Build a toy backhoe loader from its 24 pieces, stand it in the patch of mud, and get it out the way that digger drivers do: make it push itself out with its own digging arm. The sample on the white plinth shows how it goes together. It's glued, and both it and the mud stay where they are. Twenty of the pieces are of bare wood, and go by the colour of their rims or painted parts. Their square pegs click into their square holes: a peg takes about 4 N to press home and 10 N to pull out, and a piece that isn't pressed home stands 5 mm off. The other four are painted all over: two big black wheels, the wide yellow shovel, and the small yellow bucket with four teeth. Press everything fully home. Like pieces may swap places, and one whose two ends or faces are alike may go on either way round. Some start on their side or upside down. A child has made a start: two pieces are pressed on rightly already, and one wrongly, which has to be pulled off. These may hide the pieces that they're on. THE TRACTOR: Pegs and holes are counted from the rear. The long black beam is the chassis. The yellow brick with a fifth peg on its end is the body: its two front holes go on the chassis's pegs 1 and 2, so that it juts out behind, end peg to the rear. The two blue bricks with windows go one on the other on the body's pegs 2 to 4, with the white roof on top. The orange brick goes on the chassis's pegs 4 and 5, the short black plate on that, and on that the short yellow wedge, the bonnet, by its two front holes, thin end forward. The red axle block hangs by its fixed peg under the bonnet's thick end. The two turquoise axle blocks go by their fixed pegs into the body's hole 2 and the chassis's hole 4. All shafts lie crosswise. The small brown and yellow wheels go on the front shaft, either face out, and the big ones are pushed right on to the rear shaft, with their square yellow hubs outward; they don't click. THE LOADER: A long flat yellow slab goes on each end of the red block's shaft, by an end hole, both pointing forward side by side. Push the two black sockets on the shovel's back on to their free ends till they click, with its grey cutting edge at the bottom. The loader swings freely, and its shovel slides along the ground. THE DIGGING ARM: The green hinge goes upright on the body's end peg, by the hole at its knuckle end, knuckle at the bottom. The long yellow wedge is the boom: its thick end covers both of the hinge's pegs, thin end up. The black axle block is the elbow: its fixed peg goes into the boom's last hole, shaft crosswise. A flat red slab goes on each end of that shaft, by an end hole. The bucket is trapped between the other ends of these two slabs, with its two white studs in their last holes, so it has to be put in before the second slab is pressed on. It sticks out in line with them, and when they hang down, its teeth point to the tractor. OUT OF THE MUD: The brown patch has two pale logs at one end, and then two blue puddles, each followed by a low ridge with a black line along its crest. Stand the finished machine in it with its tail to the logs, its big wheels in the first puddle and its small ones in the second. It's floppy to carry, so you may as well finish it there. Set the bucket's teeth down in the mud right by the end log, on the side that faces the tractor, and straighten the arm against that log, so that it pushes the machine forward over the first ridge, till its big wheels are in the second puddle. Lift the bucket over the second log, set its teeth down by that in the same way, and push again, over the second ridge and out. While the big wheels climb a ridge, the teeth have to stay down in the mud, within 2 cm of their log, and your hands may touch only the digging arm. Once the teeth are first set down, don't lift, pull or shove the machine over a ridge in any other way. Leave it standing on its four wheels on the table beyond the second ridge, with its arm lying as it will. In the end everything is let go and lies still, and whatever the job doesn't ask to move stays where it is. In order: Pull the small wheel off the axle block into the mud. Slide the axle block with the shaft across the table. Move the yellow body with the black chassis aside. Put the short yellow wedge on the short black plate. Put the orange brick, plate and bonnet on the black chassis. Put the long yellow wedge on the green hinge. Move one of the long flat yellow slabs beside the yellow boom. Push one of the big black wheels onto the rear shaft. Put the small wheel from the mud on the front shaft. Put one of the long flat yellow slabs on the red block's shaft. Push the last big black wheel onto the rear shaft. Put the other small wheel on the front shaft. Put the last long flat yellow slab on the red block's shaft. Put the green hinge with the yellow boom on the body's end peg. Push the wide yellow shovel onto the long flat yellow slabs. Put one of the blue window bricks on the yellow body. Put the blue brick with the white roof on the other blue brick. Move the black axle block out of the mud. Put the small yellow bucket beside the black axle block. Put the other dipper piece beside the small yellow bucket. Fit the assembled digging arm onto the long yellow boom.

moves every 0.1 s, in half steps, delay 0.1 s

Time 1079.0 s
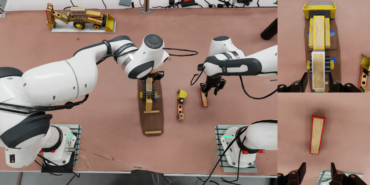C572 R602744321512586450599496516054e630599280 L510716334500600499600500498044e416607273

R474514516502520508500
R476510514502516508500
R476510512502512508500
R478508512504512508500
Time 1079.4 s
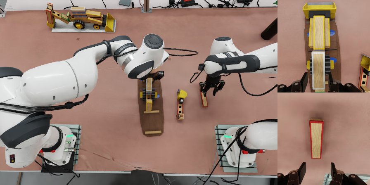C572 R602747322507586449600497509054e630600284 L510716334500600499600500498044e416607273

R480508514504510508500
R480508514504510508500
R482502512504508508500
R482498512504508508500
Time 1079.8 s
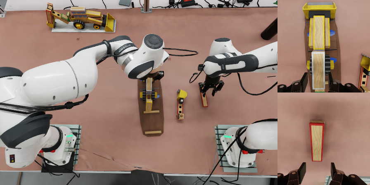C572 R601749322506586449600497508054e630600286 L510716334500600499600500498044e416607273

R482496512504508508500
R482494512504508508500
R484492512504508508500
R484492512504508508500
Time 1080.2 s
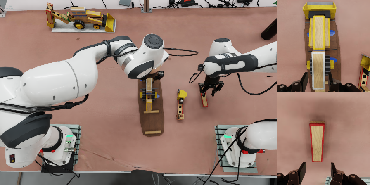C572 R601750322506586449600497507054e630601286 L510716334500600499600500498044e416607273

R488492510504506506500
R492492506
R496494502
R498494500
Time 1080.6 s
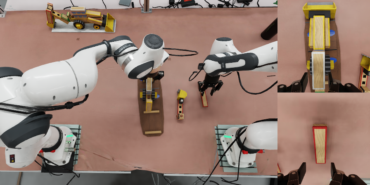C572 R599750324502586450600499503054e631601286 L510716334500600499600500498044e416607273

R500494498
R502494498
R502494498
R504496496
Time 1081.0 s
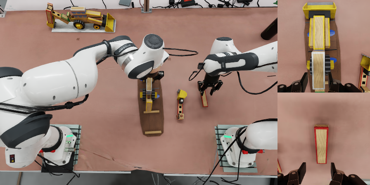C572 R598749324501587450600500504054e631600286 L510716334500600499600500498044e416607273

R504498494
R504500492
R504502494
R502500496
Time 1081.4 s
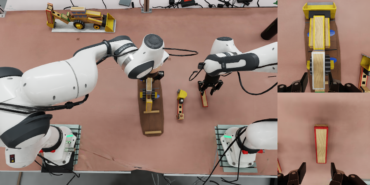C572 R599749324502587451600500504054e631600285 L510716334500600499600500498044e416607273

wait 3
R500508496
R502514490
R502532480
R502546474
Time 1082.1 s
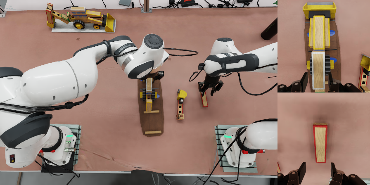C572 R599749323502587450600500504054e631600285 L510716334500600499600500498044e416607273

R500556472
R498558472
R494556478
R492550482
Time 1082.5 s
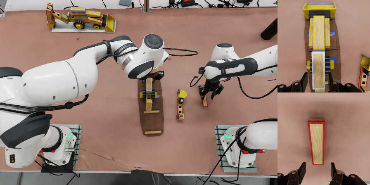C572 R601755318502587451600499504054e630600286 L510716334500600499600500498044e416607273

R490544488
R488540490
R488536492
R490534492
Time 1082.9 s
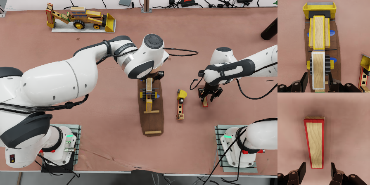C572 R601759316502587451600500504054e630601289 L510716334500600499600500498044e416607273

R490534492
R490532494
R490530494
R490526496
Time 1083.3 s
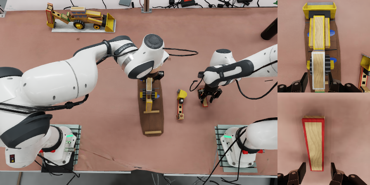C572 R601761315501587451600500503054e630602291 L510716334500600499600500498044e416607273

R490522498
R490520500
R490518500
R492516500
